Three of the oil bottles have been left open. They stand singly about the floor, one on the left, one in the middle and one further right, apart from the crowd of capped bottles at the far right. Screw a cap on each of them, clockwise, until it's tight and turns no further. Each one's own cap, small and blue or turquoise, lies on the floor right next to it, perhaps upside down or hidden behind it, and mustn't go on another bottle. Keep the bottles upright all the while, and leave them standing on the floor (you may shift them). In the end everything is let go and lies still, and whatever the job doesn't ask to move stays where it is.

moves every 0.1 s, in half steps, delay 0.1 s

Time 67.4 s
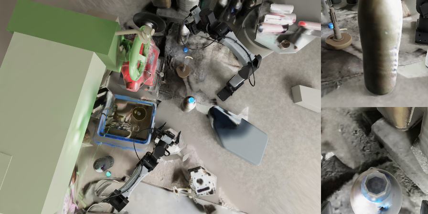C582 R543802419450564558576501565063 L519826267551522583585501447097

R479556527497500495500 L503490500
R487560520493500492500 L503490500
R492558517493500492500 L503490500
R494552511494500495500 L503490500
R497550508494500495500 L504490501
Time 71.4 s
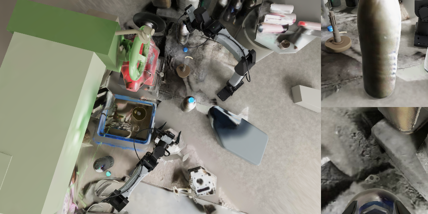C582 R538811425449565556575501566025 L520825267552520583585501447098

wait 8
R503484500502502501490
R504464498503502502490
R505426497506502505490
R505386497509502507490
R502342494516500512490
R497300495524500521490
R516304464529498528490
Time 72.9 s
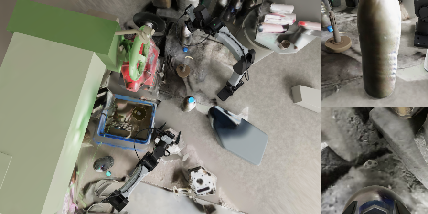C582 R541810423456574551575500566025 L520825267552520583585501447098

R534316430535496533490
R560340397532494530490
R578352371528492529490
R582362369526492528490
R579376374526492528490
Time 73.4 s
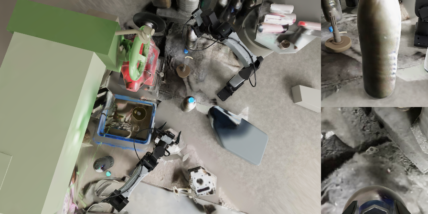C582 R551801409455573551574499567025 L520825267552520583585501447098

R572390376525488527490
R567402375522486527490
R556406374520482526490
R547408372520476526490
R526410370519468530490
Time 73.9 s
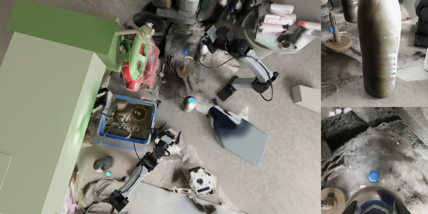C582 R565796384449571548567499574025 L520825267552520583585501447098

R511416369517460531490
R484422371514452531490
R466428372509446530490
R444432383508448529490
R433432391505450529490
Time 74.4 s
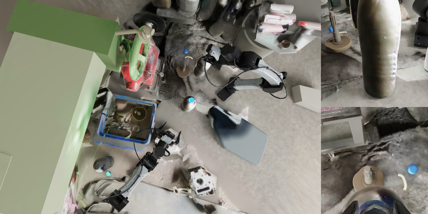C582 R562794357433568529538498592025 L520825267552520583585501447098

R416432406503458528490
R404436418502464527490
R398434425500470526490
R396424431498474529490
R395410430498478532490
